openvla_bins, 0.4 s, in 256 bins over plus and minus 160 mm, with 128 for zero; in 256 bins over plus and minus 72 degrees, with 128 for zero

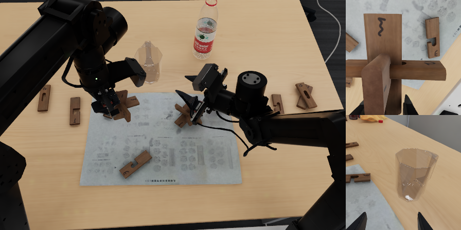R 32 -78 716, -82 -38 42, 53 -79 32, 45. L -156 -18 619, 2 57 82, 48 71 -51, 28. Camera 704, 3 -47 -88

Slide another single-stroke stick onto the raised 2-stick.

205 99 149 116 150 143 135 127 133 129 125 85 71 1
